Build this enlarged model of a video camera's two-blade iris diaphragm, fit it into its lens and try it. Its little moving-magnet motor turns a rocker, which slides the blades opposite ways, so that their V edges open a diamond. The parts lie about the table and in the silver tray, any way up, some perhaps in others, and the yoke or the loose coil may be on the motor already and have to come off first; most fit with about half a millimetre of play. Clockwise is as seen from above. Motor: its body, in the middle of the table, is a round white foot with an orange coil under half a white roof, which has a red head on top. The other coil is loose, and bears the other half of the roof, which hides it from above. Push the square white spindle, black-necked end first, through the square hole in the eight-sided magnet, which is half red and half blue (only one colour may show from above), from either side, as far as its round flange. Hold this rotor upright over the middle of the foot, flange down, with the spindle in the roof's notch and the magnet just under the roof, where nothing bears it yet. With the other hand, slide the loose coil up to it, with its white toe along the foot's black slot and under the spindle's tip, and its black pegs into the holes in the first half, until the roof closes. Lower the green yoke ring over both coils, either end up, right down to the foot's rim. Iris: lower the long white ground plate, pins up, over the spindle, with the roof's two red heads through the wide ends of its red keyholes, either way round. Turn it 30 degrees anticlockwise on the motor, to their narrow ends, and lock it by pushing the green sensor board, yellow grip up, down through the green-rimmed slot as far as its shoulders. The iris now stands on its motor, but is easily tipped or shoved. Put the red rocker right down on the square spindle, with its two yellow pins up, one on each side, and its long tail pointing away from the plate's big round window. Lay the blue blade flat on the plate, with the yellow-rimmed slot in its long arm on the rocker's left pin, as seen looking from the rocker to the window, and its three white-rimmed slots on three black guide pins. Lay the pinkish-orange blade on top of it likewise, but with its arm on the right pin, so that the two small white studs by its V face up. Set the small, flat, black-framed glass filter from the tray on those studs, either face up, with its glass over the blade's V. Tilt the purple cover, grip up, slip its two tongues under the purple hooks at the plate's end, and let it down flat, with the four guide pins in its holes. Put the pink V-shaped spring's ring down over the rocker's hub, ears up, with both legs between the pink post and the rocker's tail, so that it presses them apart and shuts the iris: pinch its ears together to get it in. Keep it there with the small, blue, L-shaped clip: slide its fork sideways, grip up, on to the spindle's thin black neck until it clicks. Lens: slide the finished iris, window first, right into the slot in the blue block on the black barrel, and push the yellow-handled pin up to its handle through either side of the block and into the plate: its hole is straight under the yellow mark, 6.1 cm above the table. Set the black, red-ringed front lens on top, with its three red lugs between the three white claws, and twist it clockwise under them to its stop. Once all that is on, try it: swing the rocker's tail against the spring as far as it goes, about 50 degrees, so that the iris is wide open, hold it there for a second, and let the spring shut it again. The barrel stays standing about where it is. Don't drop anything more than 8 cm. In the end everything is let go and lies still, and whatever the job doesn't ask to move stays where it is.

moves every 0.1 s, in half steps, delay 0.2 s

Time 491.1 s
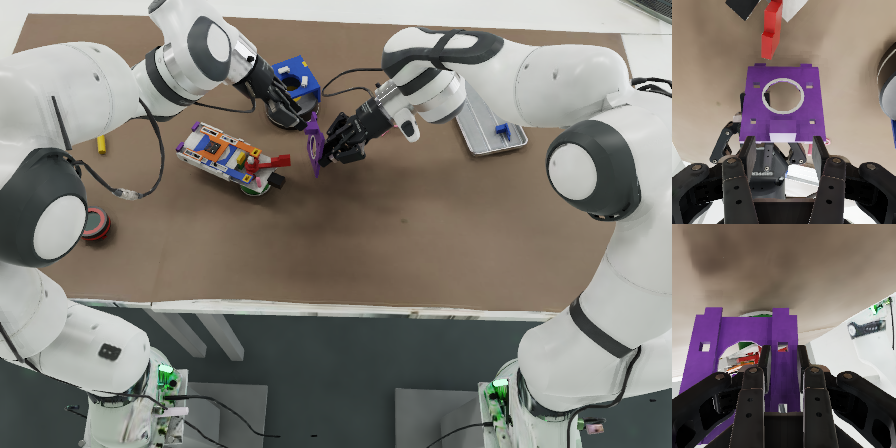C564 R495738402423554465526476406025e594635339 L486720414560580495475524594052e411621314

L507510499
L514518497499502501500
L514518497
L520522500501504501500
L524524501
L525528503501504501500
L528530506
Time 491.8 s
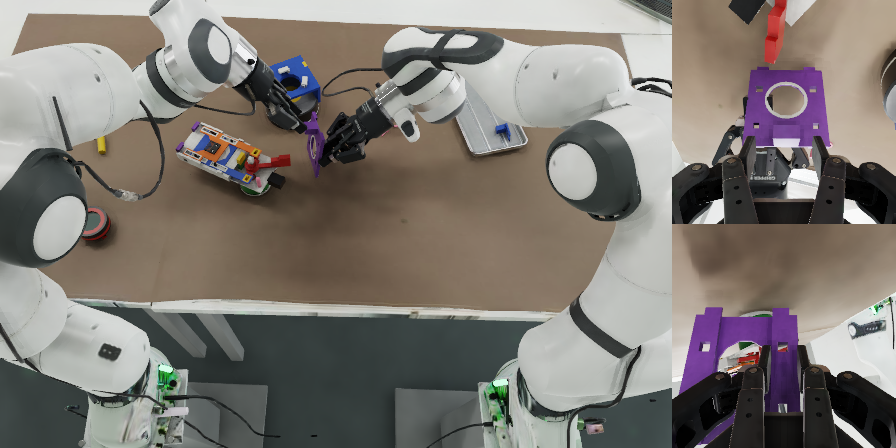C564 R495738402423554465525476406025e594635339 L486721413559580494476525594052e411621314

L528530509
L525526511
L525526514
L525526514
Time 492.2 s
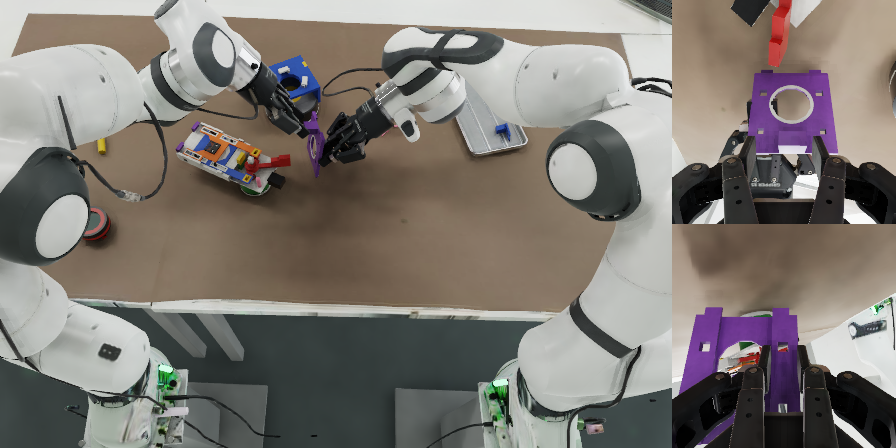C564 R495738403423554466525476406025e594635339 L488723412559580492477526594052e411621314

L525522514
L523520514
L520516514
L520514514
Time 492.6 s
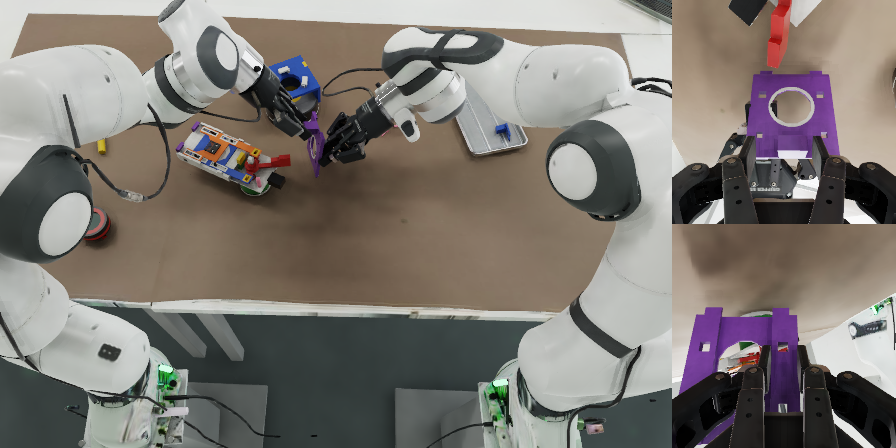C564 R495738403423554466525476406025e594635339 L489724412559580492477526594052e412621315

L518514516
L518514516
L517512511
L513508510
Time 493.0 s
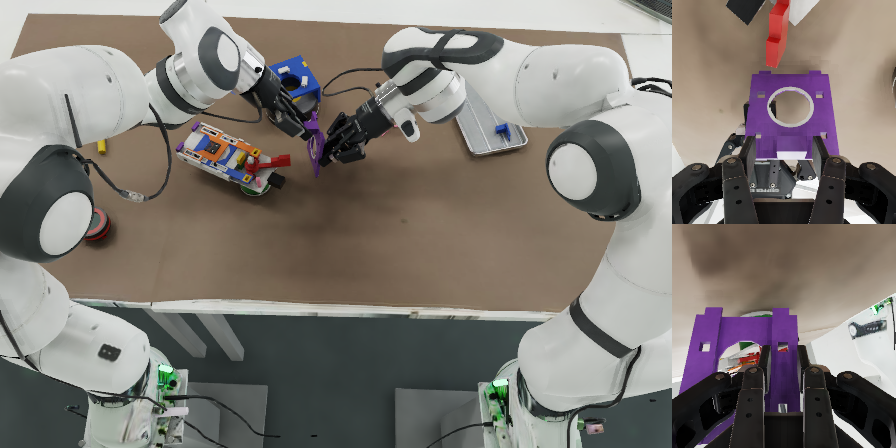C564 R495738403423554466525476406025e594635339 L489725412559581493477525594052e412622316

L508502509
L504498507
L501496504
L499496501
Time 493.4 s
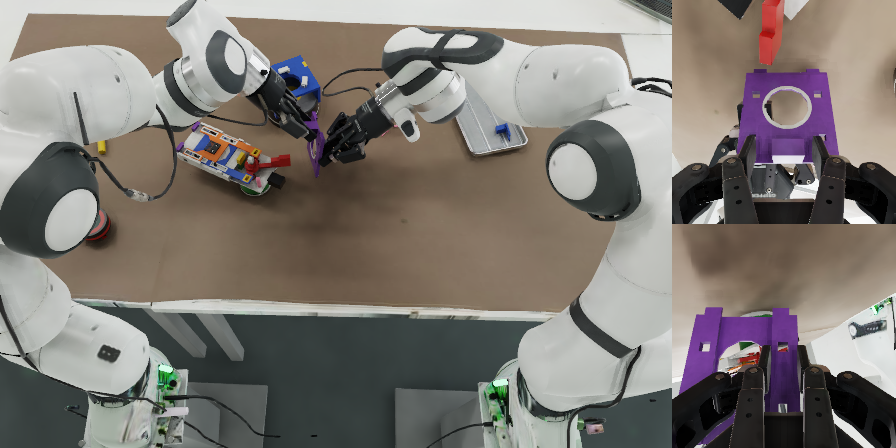C564 R495738403423554466525476406025e594635339 L491727413558581494477524594052e413622317

hold
hold
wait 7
L497500497499502501460
L497500497499502501460
